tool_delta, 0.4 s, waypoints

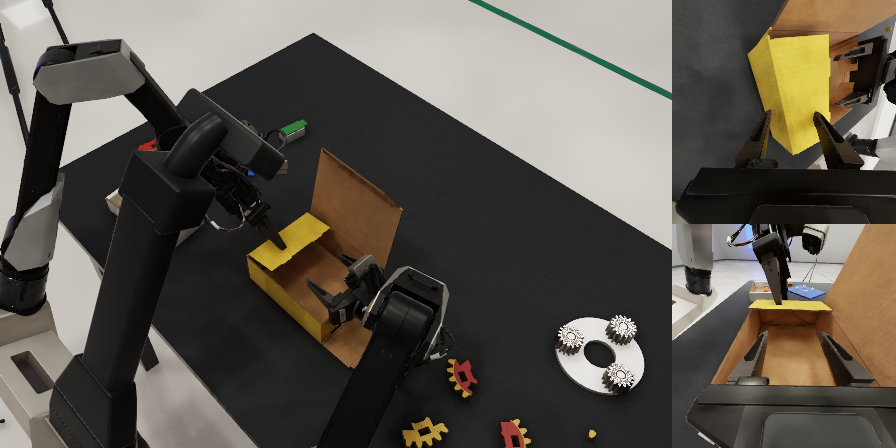R -16 893 658, -69 5 72, 72 -3 70, 70. L -107 890 731, 60 76 -24, 41 -56 -72, 54. Camera 964, 0 76 65, 100 0 0

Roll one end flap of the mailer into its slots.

R500500500500500500499 L496500520531499501501
